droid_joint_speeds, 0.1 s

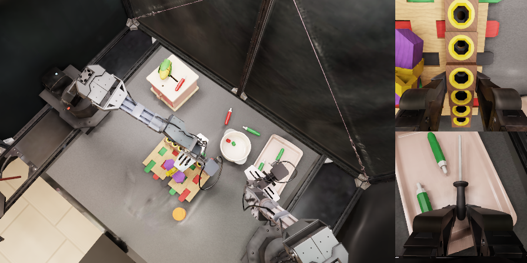R joints -23 4 57 -60 42 133, 207 -294 20, 56 -16 -81, -26 -96 1, 12. L joints 10 33 -10 2 66 11, 90 -11 41, 1 -1 -100, 100 -2 2, 32. Camera -63 -174 1107, 22 18 -96, 61 -79 -1

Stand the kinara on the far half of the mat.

[0.00, 0.01, 0.00, -0.01, 0.00, 0.01, 1.00, 0.00, 0.00, 0.00, 0.00, 0.00, 0.00, 1.00]
